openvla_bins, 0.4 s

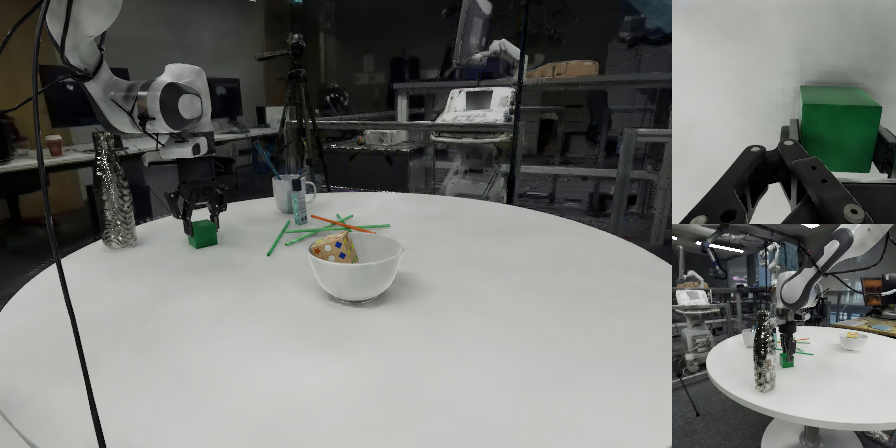R -297 14 979, 2 97 26, 79 -17 59, 53. Camera 314, -3 -96 -28

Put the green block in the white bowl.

128 128 128 128 128 128 29
